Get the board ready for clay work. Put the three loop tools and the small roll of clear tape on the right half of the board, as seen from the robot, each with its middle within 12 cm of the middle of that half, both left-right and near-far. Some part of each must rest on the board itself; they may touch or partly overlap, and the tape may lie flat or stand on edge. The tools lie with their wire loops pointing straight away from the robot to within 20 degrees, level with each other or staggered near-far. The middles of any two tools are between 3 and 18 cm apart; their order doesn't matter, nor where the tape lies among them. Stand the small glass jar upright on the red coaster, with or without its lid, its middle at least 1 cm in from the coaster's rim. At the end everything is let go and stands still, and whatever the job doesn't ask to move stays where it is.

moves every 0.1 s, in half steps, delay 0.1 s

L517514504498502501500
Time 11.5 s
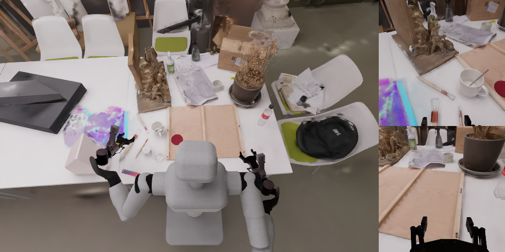C563 R584801360477530593597503524071e571751230 L393795388529557576593502463070e411782272

L532528509496502501500
L555550480487506505500
L570562449477510507500e492470443
L573570428473514508500e484458433
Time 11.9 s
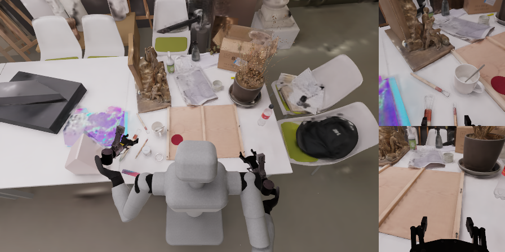C563 R584801360477530593597503524071e571751230 L400802386530562572592502460070e412781270

L566574422470518512500
L552572441478512509500
L542566460487508505500
L527552481494504500500
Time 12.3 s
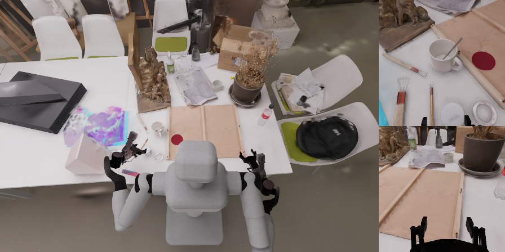C563 R584801360477530593597503524071e571751230 L411816374531575558588501452070e411775260

L516540498e501500497
L505522502e496498501
L504508500
hold
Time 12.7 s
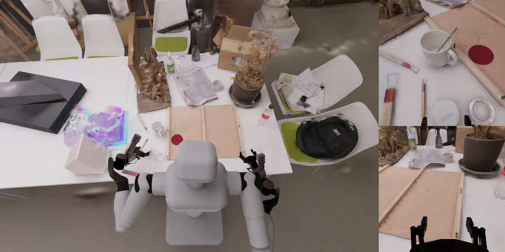C563 R584801360477530593597503524071e571751230 L414822373532576556587500451070e412775259

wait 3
L504524505
L509550512499502503500
L511558513
L512550515
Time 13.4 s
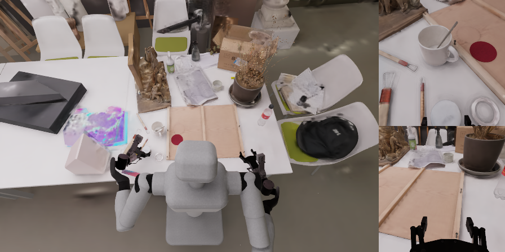C563 R584801360477530593597503524071e571751230 L416830375531577556587501450070e412776260

L507534512
L505522507
L501510504500500500474
L501504502500500500474
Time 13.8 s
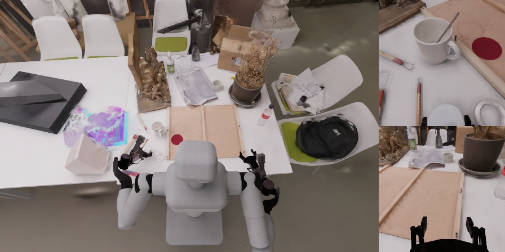C563 R584801360477530593597503524071e571751230 L417835376532577556587500450067e413778262

L500500500500500500482
L500500500500500500486
L500500500500500500486
L500500500500500500486
L503484501
L503468501
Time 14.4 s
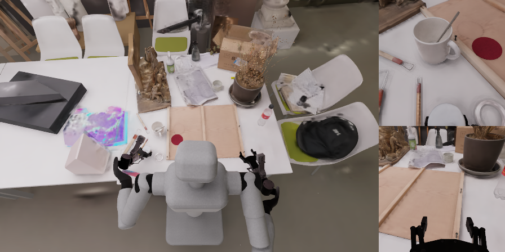C563 R584801360477530593597503524071e571751230 L417835376532577555587500450059e413778262

L534452510
L564448515
L602456530502504499490
L619466541502506499490
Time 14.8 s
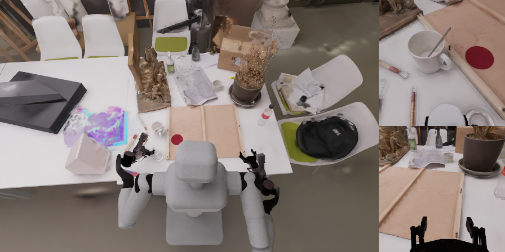C563 R584801360477530593597503524071e571751230 L425827378531578555587500451059e414779264

L633474553502510499490
L632482557502510499490
L628492563504510499490
L624502567503508497490
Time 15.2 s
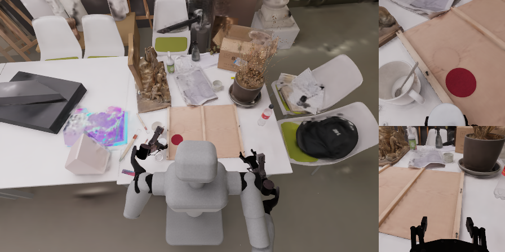C563 R584801360477530593597503524071e571751230 L449824388533578553584501446059e418786275

L602514563501506497490
L587520556
L553530537e549516532
L532534520e541510512
